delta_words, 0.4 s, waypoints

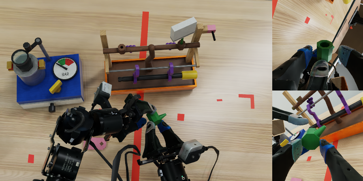R 46 794 194, -31 -2 95, 77 58 27, 26. L 29 788 211, 77 57 27, 45 -80 40, 43. Camera 910, 0 94 33, 100 0 0

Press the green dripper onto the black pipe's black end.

R right 0 close 26 L right 6 down 4 away 2 tipaway 0 close 43
